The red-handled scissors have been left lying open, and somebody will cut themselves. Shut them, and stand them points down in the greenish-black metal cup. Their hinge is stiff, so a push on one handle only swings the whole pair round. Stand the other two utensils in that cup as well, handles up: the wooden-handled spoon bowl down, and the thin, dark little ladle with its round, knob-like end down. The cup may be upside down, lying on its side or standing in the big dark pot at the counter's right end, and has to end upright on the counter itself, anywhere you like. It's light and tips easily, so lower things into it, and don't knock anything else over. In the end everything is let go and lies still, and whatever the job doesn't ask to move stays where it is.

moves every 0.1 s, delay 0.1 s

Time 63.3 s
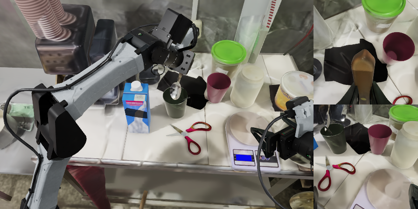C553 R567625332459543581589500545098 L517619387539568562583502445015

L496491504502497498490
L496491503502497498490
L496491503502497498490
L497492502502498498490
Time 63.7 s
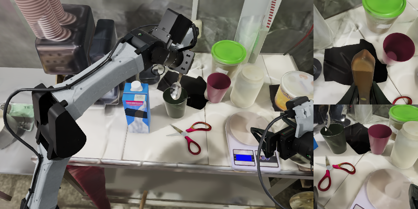C553 R567625332459543581589500545098 L517619387539568562584501446015

L497492501
L496492500
L497490500
L497490500
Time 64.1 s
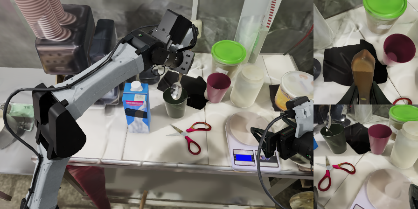C553 R567625332459543581589500545098 L517620388539568562584500446015

L497490500
L498491500
L499495500
hold
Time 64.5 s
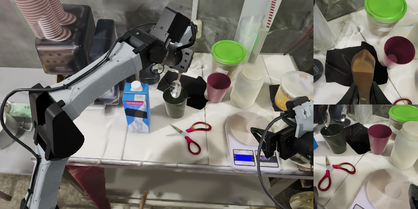C553 R567625332459543581589500545098 L516617388539566563585500447015

hold
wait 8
L499512499
L498522498
L496534496
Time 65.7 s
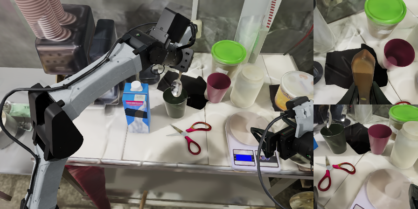C553 R567625332459543581589500545098 L517619388540565564585500447015

L495535496
L496532496
L496527496
L496516497
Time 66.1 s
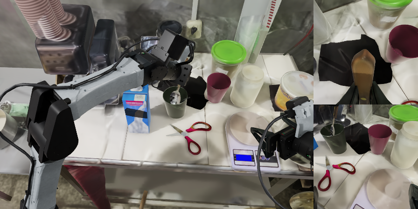C553 R567625332459543581589500545098 L516633388539566564585501447015

L497511497
L498508498
L498507498
L497507498
